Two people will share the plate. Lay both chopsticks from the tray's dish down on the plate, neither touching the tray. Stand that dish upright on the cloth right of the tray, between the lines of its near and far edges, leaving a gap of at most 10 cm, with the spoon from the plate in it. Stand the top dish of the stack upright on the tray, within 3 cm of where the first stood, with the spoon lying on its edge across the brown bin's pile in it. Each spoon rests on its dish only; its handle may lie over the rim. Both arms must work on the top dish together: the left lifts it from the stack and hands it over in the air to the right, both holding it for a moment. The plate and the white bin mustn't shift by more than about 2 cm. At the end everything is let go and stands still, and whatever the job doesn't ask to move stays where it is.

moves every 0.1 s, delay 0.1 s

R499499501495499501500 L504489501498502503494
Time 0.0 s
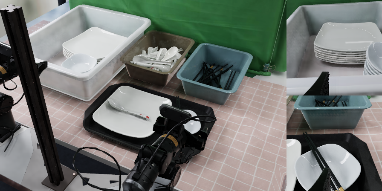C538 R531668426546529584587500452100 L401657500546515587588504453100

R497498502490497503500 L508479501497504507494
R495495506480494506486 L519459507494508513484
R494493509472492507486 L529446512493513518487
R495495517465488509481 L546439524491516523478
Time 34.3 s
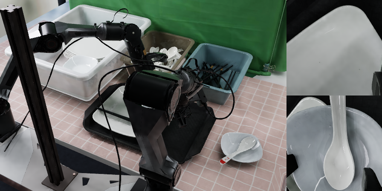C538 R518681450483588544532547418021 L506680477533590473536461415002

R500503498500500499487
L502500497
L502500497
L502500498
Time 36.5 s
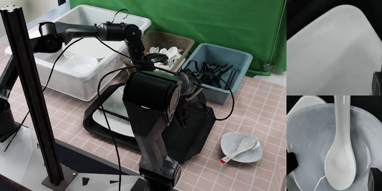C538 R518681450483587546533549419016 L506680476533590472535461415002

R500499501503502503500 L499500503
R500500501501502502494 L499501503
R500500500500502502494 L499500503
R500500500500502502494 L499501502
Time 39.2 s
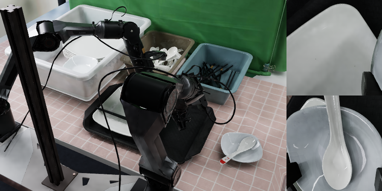C538 R519681450482584550529554421003 L504676476534590473535461415025

R541511479495501497498 L438463517503498496511
R552515473493501496498 L442467517503498495507
R545521475494500497498 L458476513502498496505
R534526480495500497498 L472484511502499497500
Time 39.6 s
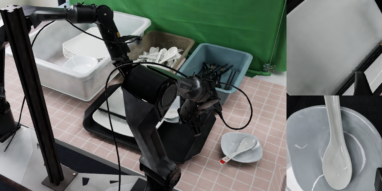C538 R532684444486587546530549418003 L484664480537589475536461415037

R518524488497499499498 L485492507
R508520494 L492497504
R503515497 L496499503
R501512497 L497499502
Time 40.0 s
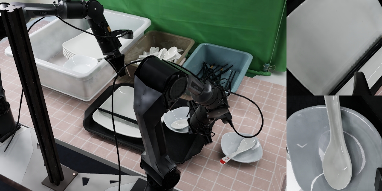C538 R537691441485589543533545417003 L480661482539589476536462415038

R501508497 L497499502
R501506497 L497499502
R501504497500503501520 L498499502
R501503496499503501520 L499500502
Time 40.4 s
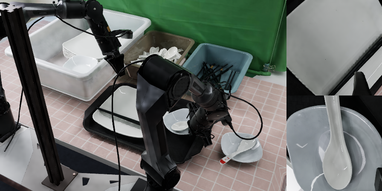C538 R537693441486589543533546417006 L479661482539589476535462415038

R500503496499503501514
R500503496
R501493491
R503482488
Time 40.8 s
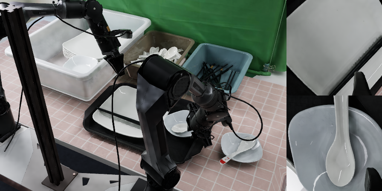C538 R538693441486589544531546417022 L479661482539589476535462415038

R503468482
R502458477
R501454474499498500507
R499455473499498500507
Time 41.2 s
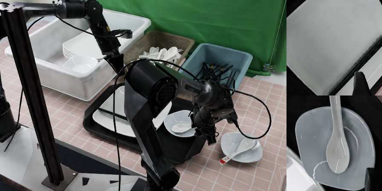C538 R540683435487589545529546416024 L479661482539589476535462415038

R498465478499498500505
R498475484
R498486490
R498492495
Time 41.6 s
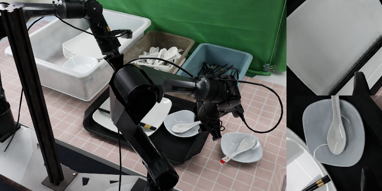C538 R540673429487589545530546417030 L479661482539589476535462415038

R499495497
R499496498
R499497498
R499497498
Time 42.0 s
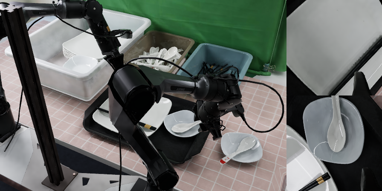C538 R540672429486589544530546417030 L479661482539589476535462415038

R500497498
R500498499
hold
hold
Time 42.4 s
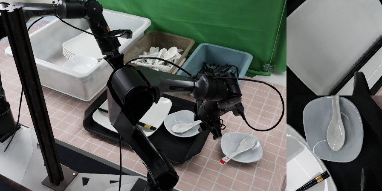C538 R540671428486589544531546417030 L479661482539589476535462415038

hold
hold
hold
hold
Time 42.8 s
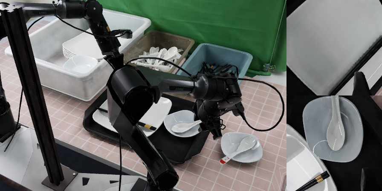C538 R540671428487589544531546417030 L479661482539589476535462415038

hold
hold
hold
hold
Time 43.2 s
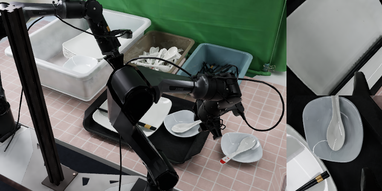C538 R540671428486589544531546417030 L479661482539589476535462415038

hold
hold
hold
hold
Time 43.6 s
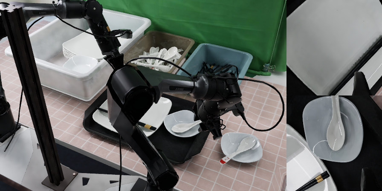C538 R540671428487589544531546417030 L479661482539589476535462415038

done
